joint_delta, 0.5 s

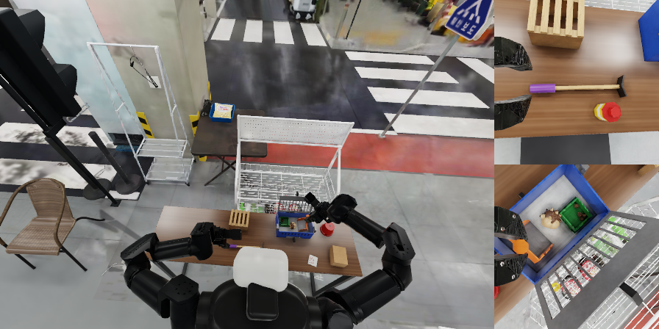R joints 64 -118 -56 -102 -80 55 10, 497 -323 178, 29 14 -95, 70 -70 11, 17. L joints -55 60 -70 -145 13 76 -44, 350 137 147, 20 -26 -95, -98 0 -21, 34. Camera -51 58 1303, 64 0 -77, 4 -100 3

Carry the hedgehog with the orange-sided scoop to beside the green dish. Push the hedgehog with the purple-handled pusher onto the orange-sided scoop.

R446523493490514539556483 L500501501499499499500502
